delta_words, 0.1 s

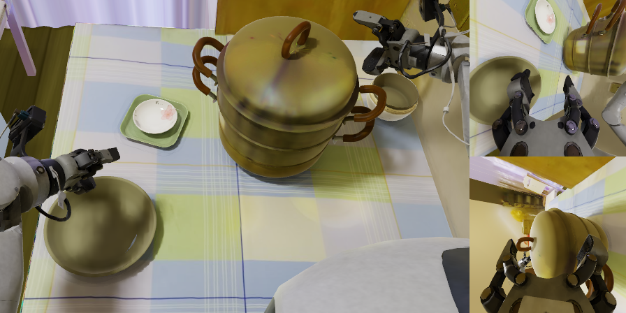R 291 570 658, -73 34 60, 47 88 7, 121. L -171 696 425, 47 63 62, 68 -70 20, 61. Camera 852, 8 83 55, 100 -10 0

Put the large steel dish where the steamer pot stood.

R right 0 tipaway 0 L left 21 down 16 near 20 tipnear 1 tipleft 1 close 9
